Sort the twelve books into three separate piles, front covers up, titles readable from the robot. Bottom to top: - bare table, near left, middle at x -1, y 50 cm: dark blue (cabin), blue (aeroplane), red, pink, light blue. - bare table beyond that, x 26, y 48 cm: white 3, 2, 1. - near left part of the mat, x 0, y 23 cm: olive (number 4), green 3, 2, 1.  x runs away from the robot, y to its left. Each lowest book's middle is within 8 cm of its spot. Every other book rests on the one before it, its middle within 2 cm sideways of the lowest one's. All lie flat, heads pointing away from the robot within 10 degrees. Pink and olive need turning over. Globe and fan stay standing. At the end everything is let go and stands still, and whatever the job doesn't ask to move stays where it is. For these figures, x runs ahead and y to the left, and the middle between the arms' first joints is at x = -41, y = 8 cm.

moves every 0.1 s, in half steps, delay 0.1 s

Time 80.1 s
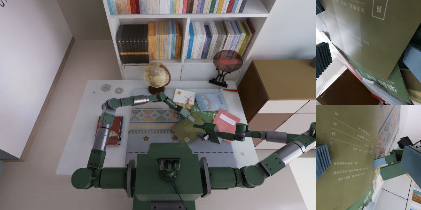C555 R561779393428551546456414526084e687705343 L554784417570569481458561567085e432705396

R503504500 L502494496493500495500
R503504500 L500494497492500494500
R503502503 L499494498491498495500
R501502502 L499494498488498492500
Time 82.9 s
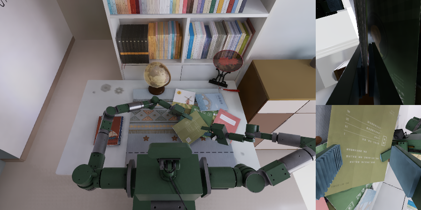C555 R572771387429553547456415529056e689688328 L555778414587535466478591536003e423729398

R506494501
hold
hold
hold
L488476502
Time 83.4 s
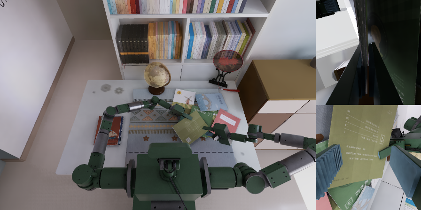C555 R573770386429553547456415529056e688684325 L555778414587535466478591536003e422728398

L476450502
L451420504501496504498
L434402505504494507498
L412414511512480524498
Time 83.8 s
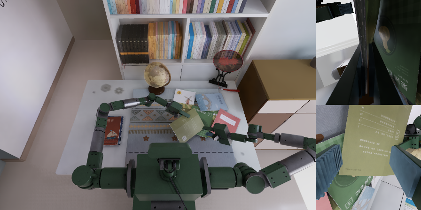C555 R573770386429553547456415529056e688684325 L546764414587538467474590535003e411712397

L392436512518468540498
L385448515523466546498
L385458512525464549498
L384460511527464551498
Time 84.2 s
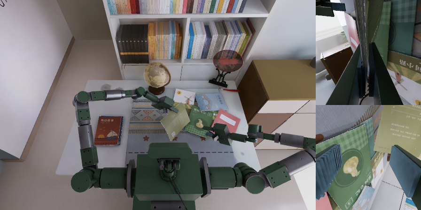C555 R573770386429553547456415529056e688684325 L525755415576564491442574535003e399679388

L384460511528464552498
L384460508529466554498
L384462508529466554498
L392468504529470554498
